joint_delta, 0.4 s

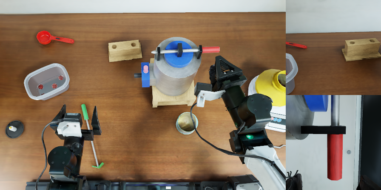R joints 6 61 23 36 -12 -90, 357 -175 272, 95 31 -3, 3 0 100, 40. L joints -2 1 1 -6 -1 2, 244 240 184, 99 -2 -13, -2 -100 0, 95. Camera 30 33 898, 35 1 -94, 1 -100 -1

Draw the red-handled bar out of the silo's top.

R510537518523516498499
